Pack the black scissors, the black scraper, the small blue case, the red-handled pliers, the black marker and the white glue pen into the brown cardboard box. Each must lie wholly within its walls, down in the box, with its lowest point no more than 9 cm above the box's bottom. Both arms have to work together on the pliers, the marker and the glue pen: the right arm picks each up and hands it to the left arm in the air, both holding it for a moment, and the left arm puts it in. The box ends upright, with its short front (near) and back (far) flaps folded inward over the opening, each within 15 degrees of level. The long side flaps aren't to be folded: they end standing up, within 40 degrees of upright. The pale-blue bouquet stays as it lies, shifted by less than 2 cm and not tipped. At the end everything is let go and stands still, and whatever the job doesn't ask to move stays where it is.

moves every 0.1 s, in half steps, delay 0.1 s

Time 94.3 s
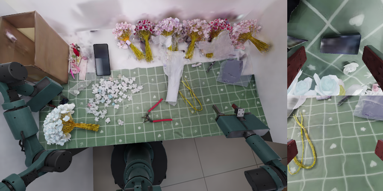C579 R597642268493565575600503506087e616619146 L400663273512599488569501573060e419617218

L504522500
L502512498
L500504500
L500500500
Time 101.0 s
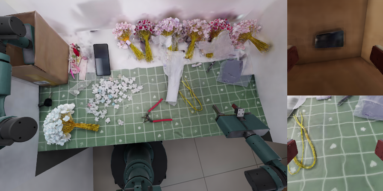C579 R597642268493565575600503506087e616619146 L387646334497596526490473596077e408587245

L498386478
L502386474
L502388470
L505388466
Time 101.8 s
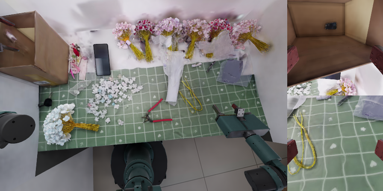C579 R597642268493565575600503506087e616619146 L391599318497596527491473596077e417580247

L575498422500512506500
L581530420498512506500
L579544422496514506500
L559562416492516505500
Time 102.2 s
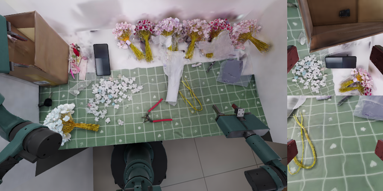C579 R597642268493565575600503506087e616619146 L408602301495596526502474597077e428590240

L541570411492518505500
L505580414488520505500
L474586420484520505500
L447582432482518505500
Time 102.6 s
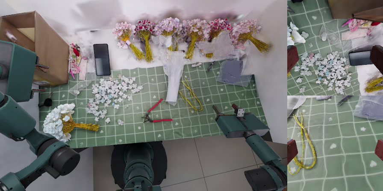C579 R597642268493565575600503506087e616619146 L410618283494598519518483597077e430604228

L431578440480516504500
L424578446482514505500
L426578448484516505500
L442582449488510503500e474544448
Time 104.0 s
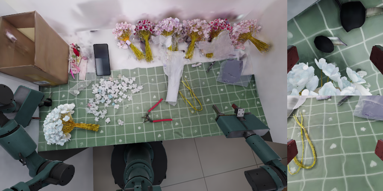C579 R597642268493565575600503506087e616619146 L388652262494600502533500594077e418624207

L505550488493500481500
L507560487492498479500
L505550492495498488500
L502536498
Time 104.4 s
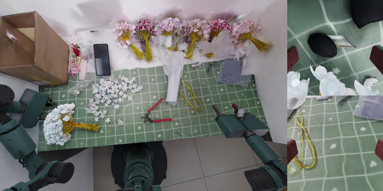C579 R597642268493565575600503506087e616619146 L390664260506600497532501595077e418624206

L500520498
L500510498
L500504500
hold
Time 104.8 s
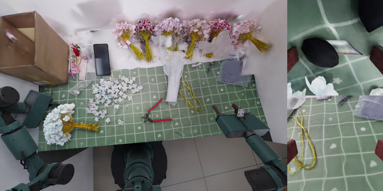C579 R597642268493565575600503506087e616619146 L390666260506600497533501594077e418625204

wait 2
L500500500500500498495
L500500500500500498495
L498500500500500500489
L500500500500500500489
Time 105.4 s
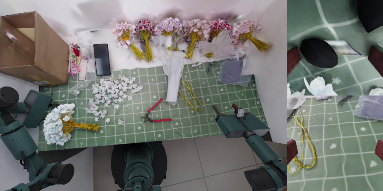C579 R597642268493565575600503506087e616619146 L390667261507600498533500594067e418625204

L500500500500500500489
L500500498500500500489
L500500500500500500489
L500500500500500500489
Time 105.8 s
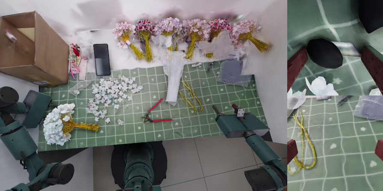C579 R597642268493565575600503506087e616619146 L389666260507600498533500595056e418625204

L500500500500500500489
L500502500500500500489
L500500500500500500489
L500500500500500500489
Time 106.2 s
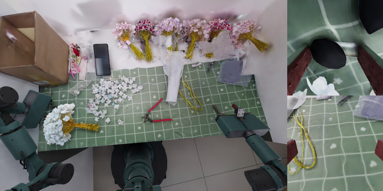C579 R597642268493565575600503506087e616619146 L389666260506600497533501595046e417625204

L500502500500500500489
L500500500500500500489
L500500500500500500489
L500500500500500500489
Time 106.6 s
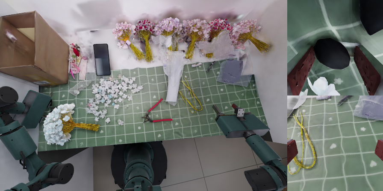C579 R597642268493565575600503506087e616619146 L389666260506600497533501595039e417625204

L500500502500500500489
L502502500500500500489
L502502500502500500489
L500500500502500500489
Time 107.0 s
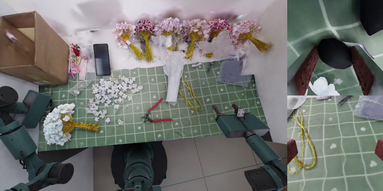C579 R597642268493565575600503506087e616619146 L389666260506600498532500595034e417625204

L500500500500500500495
L500502500500500500495
L500502500500500500495
L502500500500500500505
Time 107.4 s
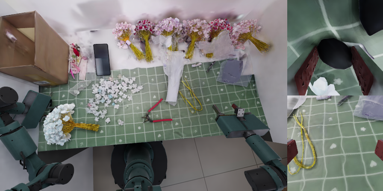C579 R597642268493565575600503506087e616619146 L389666260506600498532500595034e417625204

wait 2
L500492506
L497484512500500502500
L497484512
L497484510502498502500
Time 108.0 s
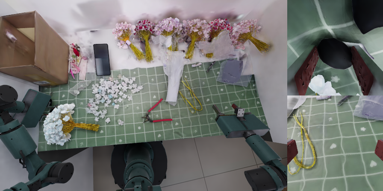C579 R597642268493565575600503506087e616619146 L389664262507600497533500595034e417624206

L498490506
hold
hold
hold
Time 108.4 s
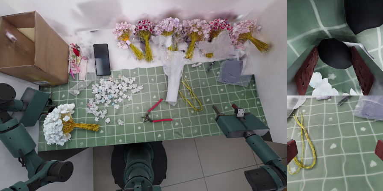C579 R597642268493565575600503506087e616619146 L389663262506600498532500595034e417623208

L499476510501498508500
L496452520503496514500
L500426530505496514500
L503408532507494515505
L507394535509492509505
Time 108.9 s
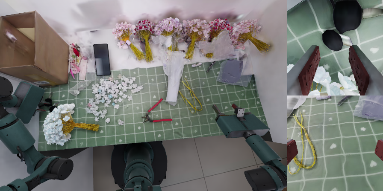C579 R597642268493565575600503506087e616619146 L388648268494600501528501596028e418620213

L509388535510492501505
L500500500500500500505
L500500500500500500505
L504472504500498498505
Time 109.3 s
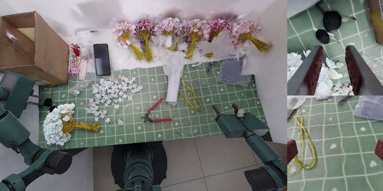C579 R597642268493565575600503506087e616619146 L389639270494600502525499597020e419616220

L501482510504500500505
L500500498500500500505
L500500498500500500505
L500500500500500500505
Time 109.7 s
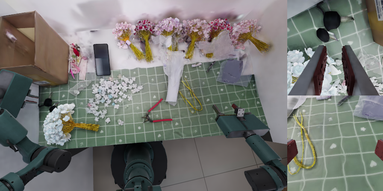C579 R597642268493565575600503506087e616619146 L389636272494600505525497597013e418615222

L500502500500500500505
L500500500500500500505
L500500500500500500505
L500500500500500500505
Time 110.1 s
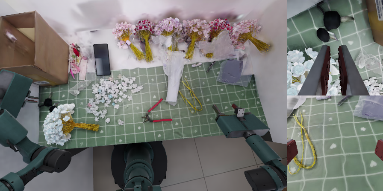C579 R597642268493565575600503506087e616619146 L389636272494600505525497597006e418615222

L500500500500500500505
L500500500500500500505
L500500500500500500505
L500500500500500500505
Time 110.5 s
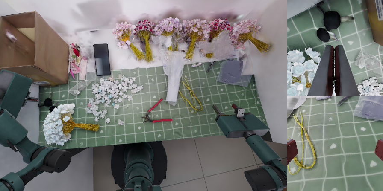C579 R597642268493565575600503506087e616619146 L389636272494600505525497597000e418615221

hold
L504514498500512502540
L506528495500524502540
L509536491498530502540
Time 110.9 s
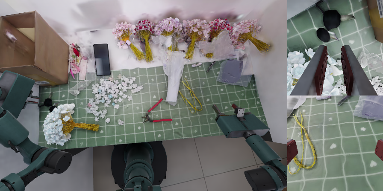C579 R597642268493565575600503506087e616619146 L390639271493600505534497594032e418617219

L511540491498534502529
L511542493498536502511
L511542491498534502500
L509534491498528502500
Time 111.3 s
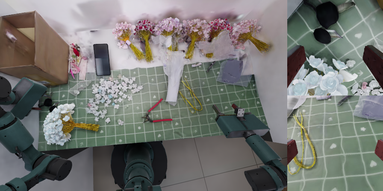C579 R597642268493565575600503506087e616619146 L393647269494600506558499582061e416622213

L507528493498524502500
L502516496500512502500
L500504498
hold
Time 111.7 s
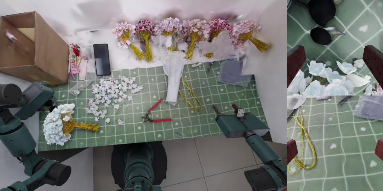C579 R597642268493565575600503506087e616619146 L394651269493600506566500575061e414624208

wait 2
L494520496496506496500
L491538489495512494500
L485552485493514493500
L483562483491518491500
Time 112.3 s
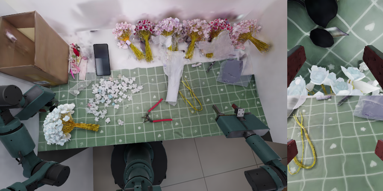C579 R597642268493565575600503506087e616619146 L392658267497600503572500570061e412625206

L489550487495512494500
L497538492
L500522496
L500510496
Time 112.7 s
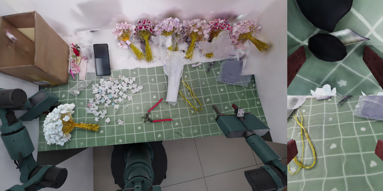C579 R597642268493565575600503506087e616619146 L391666265500600500575500566061e409627202

L500504498
hold
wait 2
L500500500498500500495
L500500500498500500495
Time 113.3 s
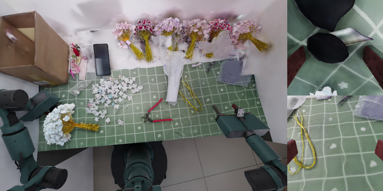C579 R597642268493565575600503506087e616619146 L391667265500600500575500566058e409627202

L500500502500500500489
L500500500500500500489
L500500500500500500489
L500500500500500500489
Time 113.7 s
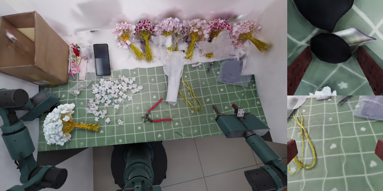C579 R597642268493565575600503506087e616619146 L391667265500600500575500566043e409627202

L500500500500500500489
L500500500500500500489
L500500500500500500489
L500500500500500500495
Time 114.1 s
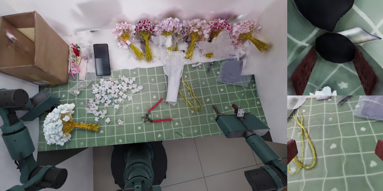C579 R597642268493565575600503506087e616619146 L391667265500600500575500566037e409627202

L500500500500500500495
L500500500500500500495
L500500500500500500505
hold
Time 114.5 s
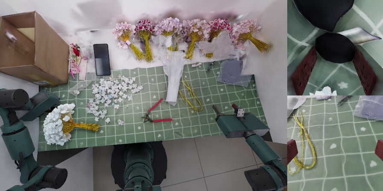C579 R597642268493565575600503506087e616619146 L391667265500600500575500566037e409627203

hold
L503482514500498500500
L506464529502494502500
L508438527504486504500
L509418517504480504500
L522402522506484502500
